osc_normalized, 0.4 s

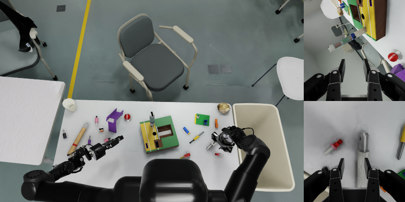R 334 -357 63, 0 0 -100, 73 69 0, 43. L 309 227 202, 62 -71 -33, 12 51 -85, 38. Camera 28 29 1372, 41 3 -91, 6 -100 0

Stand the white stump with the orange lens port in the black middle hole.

[0.083, 0.070, -0.124, 0.000, 0.000, 0.000, 0.01, 0.000, 0.000, 0.000, 0.000, 0.000, 0.000, 0.13]
